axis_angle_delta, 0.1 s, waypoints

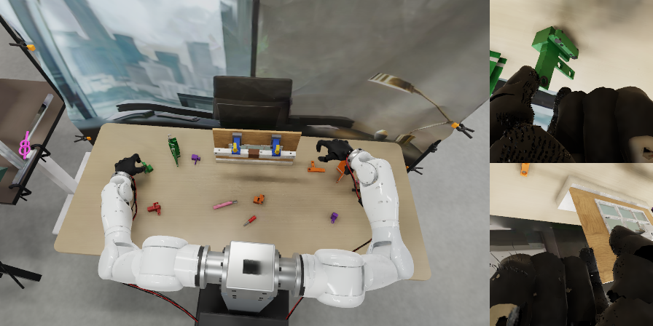R 531 -270 231, -6 69 -72, -100 -2 6, 28, tips -24 -133 204, -18 -165 198, -21 -125 110, -6 -125 109, 8 -117 98. L 508 526 71, 48 -52 -71, 73 68 0, 32, tips -18 123 206, -6 163 200, -19 123 108, -9 124 93, 8 116 92. Camera -135 20 1262, 50 2 -86, 7 -100 2

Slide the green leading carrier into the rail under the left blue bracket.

right position: 0.0 0.1 -0.1; rotation: 0.82 0.26 -0.51 0.1; gripper: 3.1; thumb: 0.1 0.0 0.0; index: 0.1 0.1 0.0; little: 0.0 0.0 0.0
left position: 0.7 -0.8 -0.9; rotation: -0.40 0.34 0.85 0.3; gripper: 3.5; thumb: 0.0 0.0 0.0; index: 0.0 0.0 0.0
